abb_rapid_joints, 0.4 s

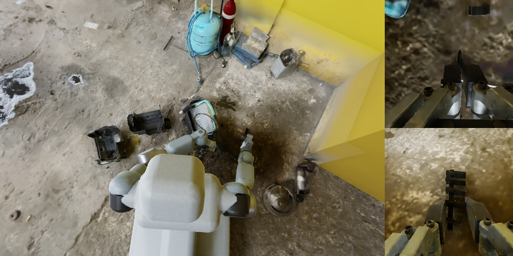R joints -67 70 33 61 23 -5 0, 490 -454 26, 77 -19 -60, -24 -97 0, 24. L joints 34 -90 36 -60 37 33 62, 335 -143 27, -7 -21 -98, -96 27 1, 5. Camera 12 -43 1502, 32 1 -95, 6 -100 1
T_ROB_R: MoveAbsJ [-67.4,70.4,32.9,60.8,23.1,-4.7,-0.5], vmax, fine, tool0;
T_ROB_R: g_MoveTo 24.0;
T_ROB_L: MoveAbsJ [34.0,-89.8,35.7,-59.6,36.7,32.9,62.2], vmax, fine, tool0;
T_ROB_L: g_MoveTo 4.8;

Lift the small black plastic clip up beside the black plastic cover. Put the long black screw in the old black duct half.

T_ROB_R: MoveAbsJ [-69.8,68.9,32.9,66.8,25.1,-7.6,1.3], vmax, fine, tool0;
T_ROB_R: g_MoveTo 0.0;
T_ROB_L: MoveAbsJ [33.1,-88.2,36.1,-65.0,37.1,35.6,65.1], vmax, fine, tool0;
T_ROB_L: g_MoveTo 0.0;
